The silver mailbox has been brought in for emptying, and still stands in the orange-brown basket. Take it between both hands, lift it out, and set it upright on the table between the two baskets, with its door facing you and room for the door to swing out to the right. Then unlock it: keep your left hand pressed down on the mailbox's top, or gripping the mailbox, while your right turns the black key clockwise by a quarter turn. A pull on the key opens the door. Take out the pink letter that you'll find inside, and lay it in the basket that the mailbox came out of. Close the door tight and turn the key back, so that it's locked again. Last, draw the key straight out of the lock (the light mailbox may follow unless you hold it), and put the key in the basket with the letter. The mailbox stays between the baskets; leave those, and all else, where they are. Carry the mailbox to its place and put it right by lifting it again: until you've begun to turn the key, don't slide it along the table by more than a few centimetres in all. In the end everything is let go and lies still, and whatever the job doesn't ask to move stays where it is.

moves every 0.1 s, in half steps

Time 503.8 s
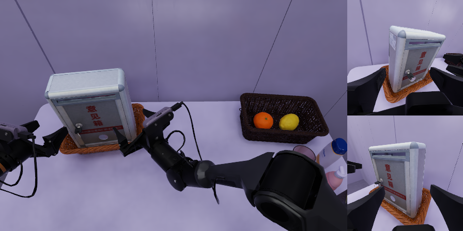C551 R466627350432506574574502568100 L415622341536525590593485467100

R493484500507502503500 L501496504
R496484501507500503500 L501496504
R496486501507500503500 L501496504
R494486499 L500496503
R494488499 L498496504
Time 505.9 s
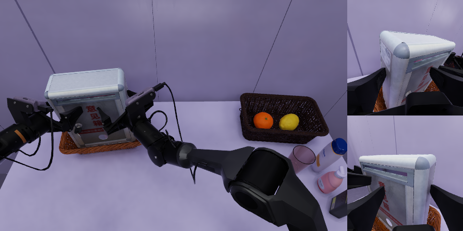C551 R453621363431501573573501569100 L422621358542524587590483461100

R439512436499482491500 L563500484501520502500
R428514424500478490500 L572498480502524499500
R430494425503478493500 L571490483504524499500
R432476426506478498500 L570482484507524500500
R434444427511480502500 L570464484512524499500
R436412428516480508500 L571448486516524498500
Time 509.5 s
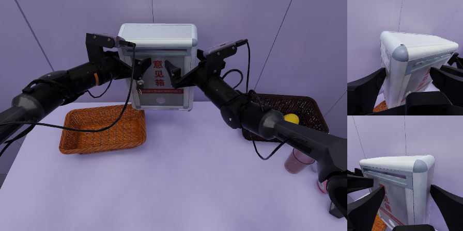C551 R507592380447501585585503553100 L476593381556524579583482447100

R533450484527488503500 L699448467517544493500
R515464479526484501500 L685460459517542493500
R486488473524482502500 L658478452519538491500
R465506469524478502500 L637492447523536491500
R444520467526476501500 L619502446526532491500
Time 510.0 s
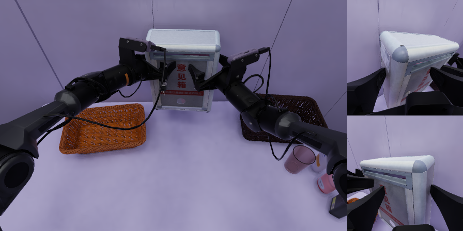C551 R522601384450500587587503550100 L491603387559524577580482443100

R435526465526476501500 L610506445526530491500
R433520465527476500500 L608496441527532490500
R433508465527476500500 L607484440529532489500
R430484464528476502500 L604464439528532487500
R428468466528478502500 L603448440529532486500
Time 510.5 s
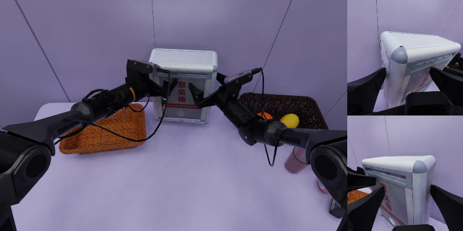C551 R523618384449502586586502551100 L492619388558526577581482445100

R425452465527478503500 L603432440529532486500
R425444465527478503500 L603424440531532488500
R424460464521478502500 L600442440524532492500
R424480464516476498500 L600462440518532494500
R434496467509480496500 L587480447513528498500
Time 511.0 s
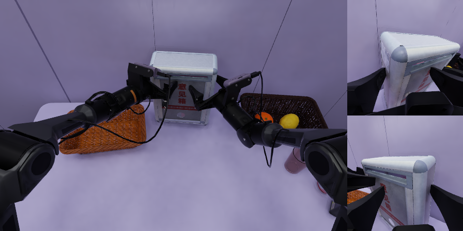C551 R524621385450501586586502550100 L492622389559525577581483444100

R443512470504482495500 L576498452507524500500
R458512476502486496500 L557506463504518499500
R474518482499492496500 L540514473501514502500
R492518489498498497500 L521516482498508501500
R509518496496502498500 L503518493497502502500
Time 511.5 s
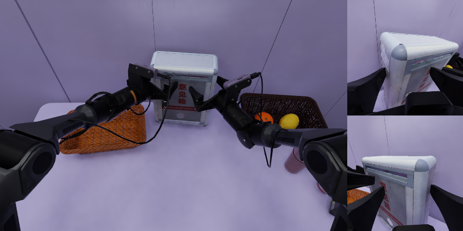C551 R524621385450501586586501550100 L492622389559524577580484443100

R525518497 L488518494
R541518495494502499500 L472518496
R536516496 L475514496
R525510497 L483508497
R512504496 L494502495
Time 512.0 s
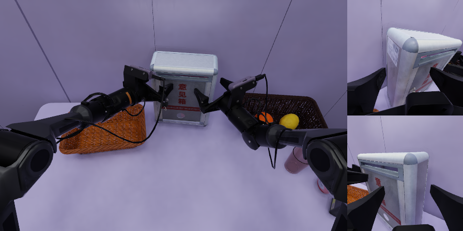C551 R528624385450503587587501550100 L489624389560525576580484443100

R506502495 L501502492
R506502495 L504502492
R506502495 L503502493
R504500495 L503500493
R503498498 L502498496
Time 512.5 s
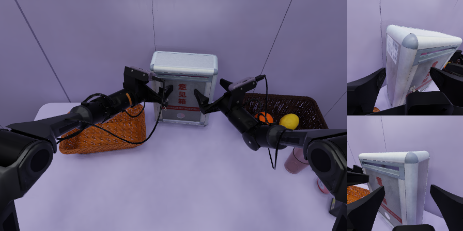C551 R528624384450503586587501550100 L489626389560526576580484442100

L502494496
L503492498
L502492499
L502494499
hold
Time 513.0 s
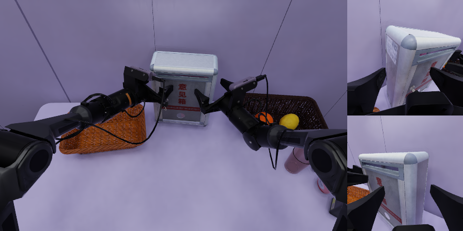C551 R529624384450503587587502550100 L489625388560526576580484442100

hold
hold
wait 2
R501502484 L499494491500498500500
R502502469 L495486484
R499504434 L492466469503488508500
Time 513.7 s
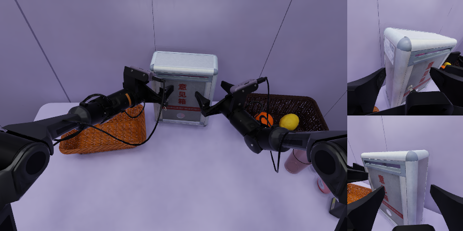C551 R529624380450504586586502550100 L489623386560526576580484442100

R496504406 L487448462507480513500
R486504396506502495500 L490428465506472523500
R478506398509502489500 L492416471501466529500
R461510432516504468500 L504410499488470531500
R447516462522504452500 L518408521476478532500
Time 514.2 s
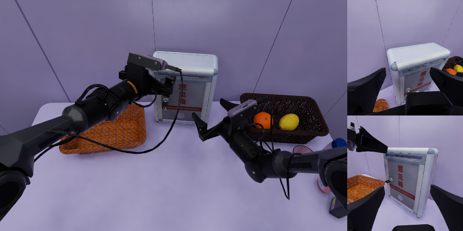C551 R524626361450505586586491551100 L490605382541533585590500457100

R436520490527506436500 L531426549472498523500
R457518502519506451500 L522468541479506515500
R453528510519506444500 L536498553478522511500
R442532515520506439500 L533528555481528504500
R427536516524506424500 L530538555487532502500
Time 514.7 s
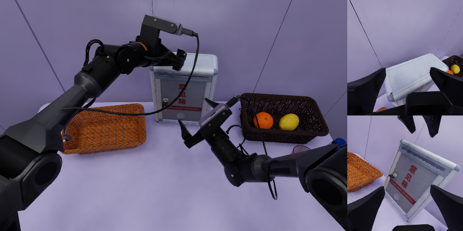C551 R512630361454509588574449544100 L498596392545545577586501449100

R423538516526506420500 L515552534493524500500
R423540516526508417500 L507560517494514499500
R425540515527508418500 L502564506494506502500
R423540514527506418500 L501568504492502503500
R425538512525506422500 L498578504487502507500
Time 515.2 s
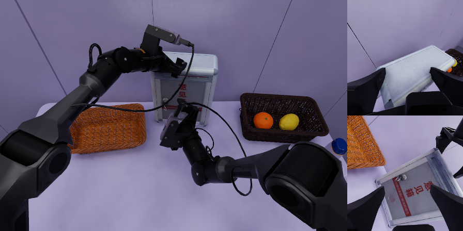C551 R497636364463514592533410527100 L499605394551547572582500442100

R427536511524506424500 L500590503481502509500
R443530507517506441500 L500596500478504511500
R459524505513504456500 L500604500477504512500
R477518502505502476500 L499602498477504512500
R487510502502502489500 L498600497478502511500
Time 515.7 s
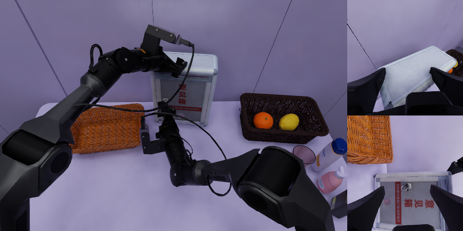C551 R488641365470515594500401516100 L499605395551547572582500442100

R491506501 L498598497477502509500
R493506500 L498600497475502510500
R493506500 L499600496475504510500
R492506499 L498600497475504510500
R494504499 L498600497478504511500
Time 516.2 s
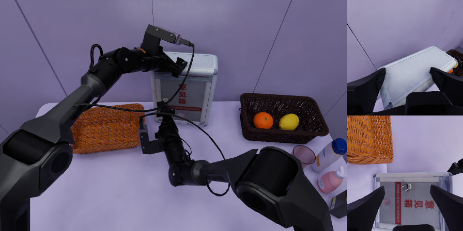C551 R488641365470516594499401516100 L499605395551547572582500442100

R494504499 L496598495478504511500
L498594494478504511500
L498594494478504511500
L498594494478504511500
L498594494478504511500
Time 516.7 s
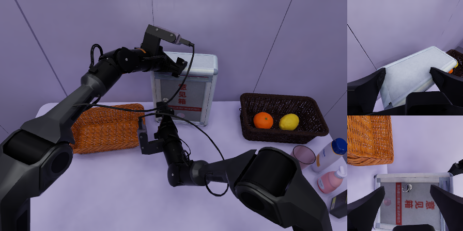C551 R487642365470516594499401516100 L499605395551547572582500442100

R493500507504498502460 L498594494478504511500
R487500517508496501460 L498594494478504511500
R478500531517492503460 L498594494478504511500
R473496544524490502460 L498594494478504511500
R486492555522492504470 L498594494478504511500
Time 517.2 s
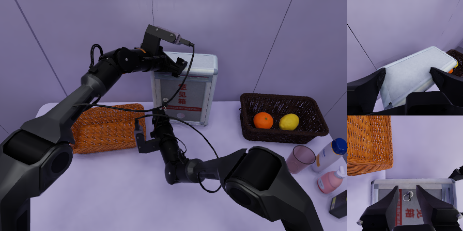C551 R483644370466509594499400510032 L499605395551547572582500442100

R498488558517496503486 L496594495478504511500
R505488544510498503500 L496594495478504511500
R511488536 L498594494478504511500
R516494528 L498594494478504511500
R513498525 L498594494478504511500
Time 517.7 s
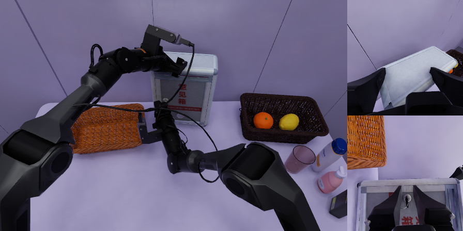C551 R484642378466504594500400504024 L499605395551547572582500442100

R516500518 L498594494478504511500
R518500511 L498594494478504511500
R519500509 L498594494478504511500
R519502506 L498594494478504511500
R521500502 L498594494478504511500
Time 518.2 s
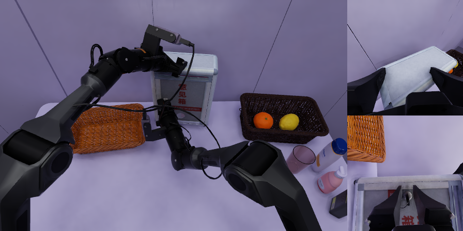C551 R487643380465504594500400504024 L499605395551547572582500442100

R523498501 L498594494478504511500
R519494499 L498594494478504511500
R513490501 L498594494478504511500
R510490500 L498594494478504511500
R507490500 L498594494478504511500
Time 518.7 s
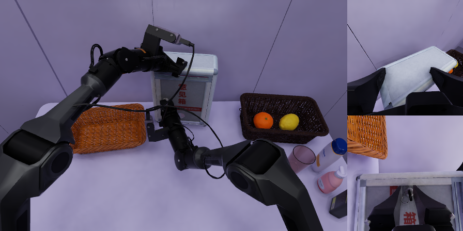C551 R489644380465505594500400505024 L499605395551547572582500442100

R507490500 L496594495478504511500
R507488500 L496594495478504511500
R506490501 L498594494478504511500
R503490500 L498594494478504511500
R503492500 L498594494478504511500
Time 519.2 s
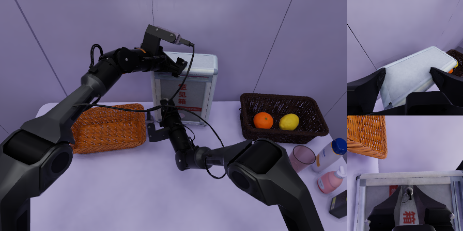C551 R490643380465505594500400505024 L499605395551547572582500442100

R501492502 L498594494478504511500
R500496500 L498594494478504511500
L498594494478504511500
L498594494478504511500
R499504498 L498594494478504511500
R499504498 L498594494478504511500
L498594494478504511500
L496594495478504511500
L496594495478504511500
L498594494478504511500
L498594494478504511500
L498594494478504511500
R499502498500500500495 L498594494478504511500
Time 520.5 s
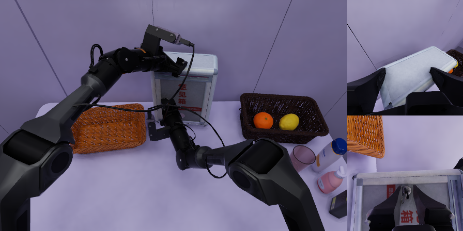C551 R490642380465504594500400504023 L499605395551547572582500442100

R500502500500500500495 L498594494478504511500
R499502498500500500491 L498594494478504511500
R500502500500500500491 L498594494478504511500
R500502500500500500492 L498594494478504511500
R498500501500500500494 L498594494478504511500
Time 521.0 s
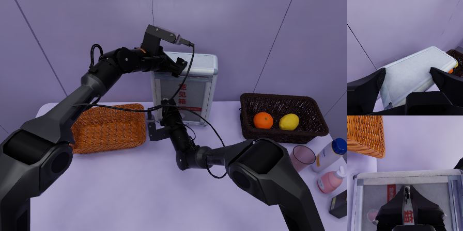C551 R490642380465504594500400504009 L499605395551547572582500442100

R498500501500500500495 L498594494478504511500
R498500501500500500495 L498594494478504511500
R498498501500500500495 L498594494478504511500
L496594495478504511500
L496594495478504511500
L498594494478504511500
R498498501500500500506 L498594494478504511500
L498594494478504511500
L498594494478504511500
L498594494478504511500
L498594494478504511500
L498594494478504511500
L498594494478504511500
L496594495478504511500
R500498500501512514500 L496594495478504511500
R500498500501522529500 L498594494478504511500
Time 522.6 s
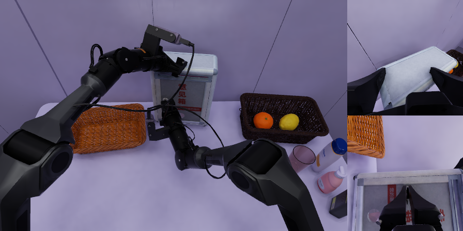C551 R490642381468503595503400504004 L499605395551547572582500442100

R502498499499540550500 L498594494478504511500
R506498498498552568500 L498594494478504511500
R509500496489562584500 L500594493478504511500
R514504495482564595500 L499594491478504511500
R514506495476556599500 L499594491478504511500
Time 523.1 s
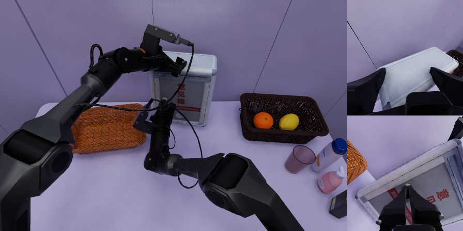C551 R489642382506501600552414498005 L499605396551546573582500443100

R513508493474546600500 L500594493478504511500
R510510493474534600500 L501594492478504511500
R506510495474526600500 L499594491478504511500
R505510496477518598500 L499594491478504511500
R503510498481510593500 L500594493478504511500
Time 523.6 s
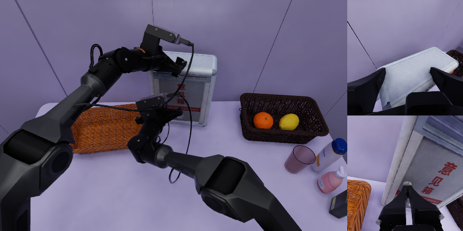C551 R490641381519527594594467491005 L499605396551546573582500443100

R502508499486504579500 L499594491478504511500
R502508499488502568500 L499594491478504511500
R502508499491500546500 L500594490478504511500
R500506500496498528500 L499594491478504511500
R503506483498486511500 L499594491478504511500
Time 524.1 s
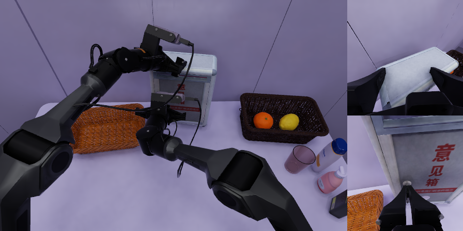C551 R491641381509537592599504489005 L499605396551546573582500443100

R504506468498472501500 L501594492478504511500
R510504449500456497500 L500594493478504511500
R513504439502446496500 L499594491478504511500
R522504428503436498500 L500594490478504511500
R530504422503428498500 L500594493478504511500
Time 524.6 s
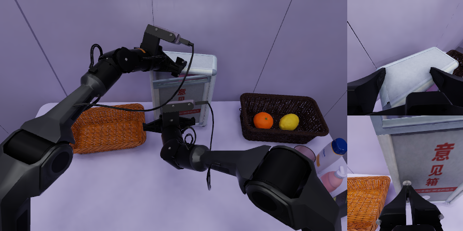C551 R493641369478537590597505522005 L499605396551546573582500443100

R538502420503426498500 L501594492478504511500
R529502442500444497500 L499594491478504511500
R534500445502446499500 L499594491478504511500
R529500459502462499500 L499594491478504511500
R540500453503452498500 L500594493478504511500
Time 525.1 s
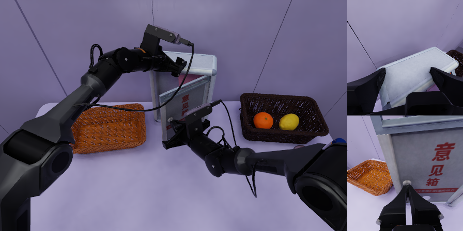C551 R499641357445537575582505557005 L499605396551546573582500443100

R536500464503462498500 L501594492478504511500
R548500453503448500500 L499594491478504511500
R537500463503460500500 L499594491478504511500
R554500458501450502500 L500594493478504511500
R567498456501440502500 L499594491478504511500
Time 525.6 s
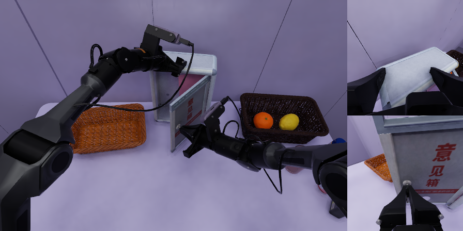C551 R507641351425537555561504579004 L499605396551546573582500443100

R577498456502434503500 L500594490478504511500
R575496460501434504500 L500594490478504511500
R565496470501444504500 L500594490478504511500
R557494476498450504500 L500594490478504511500
R534494483498468504500 L500594490477504512500
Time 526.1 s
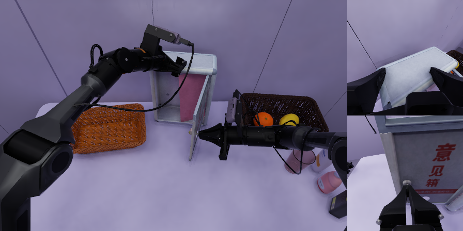C551 R521641346409536522525504597004 L499605396551546573582500443100

R518494487496484505500 L500594490477504512500
R506494491496494505500 L500594490477504509500
R501494492497498507500 L500594490477504509500
R500494493497498507500 L500594490478506511500
R500494493499498506500 L500594490478506511500
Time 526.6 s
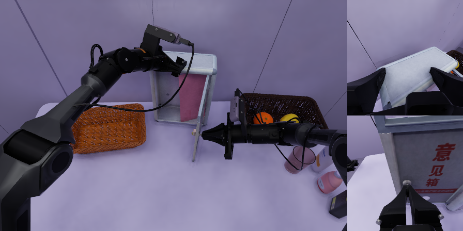C551 R522641345408536519522504598004 L499605396550546573582500443100

R499494491499498506500 L500594490478506511500
R500494493 L500594490478504511500
R498494494 L500594490477504512500
R498494494 L500594490477504512500
R496494495 L500594490477504509500
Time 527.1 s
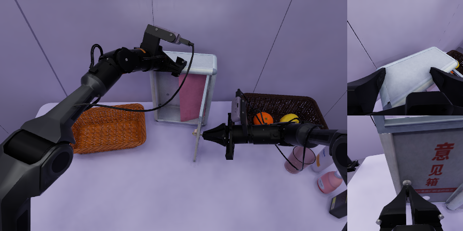C551 R523641345408535519522505598004 L499605396550546573582500443100

R496494495 L500594490477504509500
R496494495 L500594490478506511500
R496494495 L500594490478506511500
R496494495 L500594490478506511500
R496494495 L500594490478504511500
